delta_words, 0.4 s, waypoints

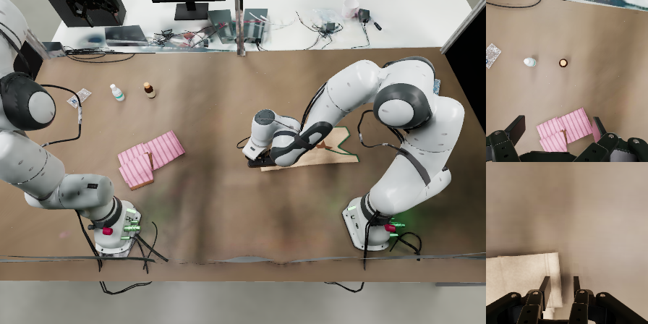R 56 1068 512, -2 100 0, -100 -2 -6, 32. L -502 598 837, 3 100 6, 99 -4 12, 88. Camera 1099, -2 90 43, 100 2 0

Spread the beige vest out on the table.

R left 9 up 61 away 59 ccw 1 tipright 1 open 11 L right 0
